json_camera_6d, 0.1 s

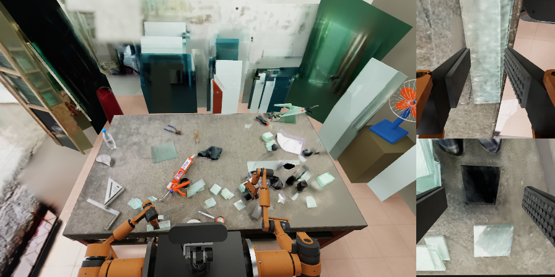R 307 425 1454, -1 67 75, 52 64 -56, 73. L -338 580 1309, 0 67 74, 14 74 -66, 35. Camera 1408, 0 -67 -74
{"right": {"position": [0.307, 0.425, 1.454], "rotation": [0.854, -0.380, 0.354, 0.520, 0.641, -0.564], "gripper": 0.073}, "left": {"position": [-0.338, 0.580, 1.309], "rotation": [0.989, -0.107, 0.097, 0.145, 0.737, -0.660], "gripper": 0.035}}

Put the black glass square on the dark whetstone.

{"right": {"position": [0.304, 0.428, 1.457], "rotation": [0.859, -0.377, 0.347, 0.512, 0.638, -0.575], "gripper": 0.073}, "left": {"position": [-0.338, 0.580, 1.309], "rotation": [0.989, -0.109, 0.098, 0.147, 0.737, -0.660], "gripper": 0.037}}
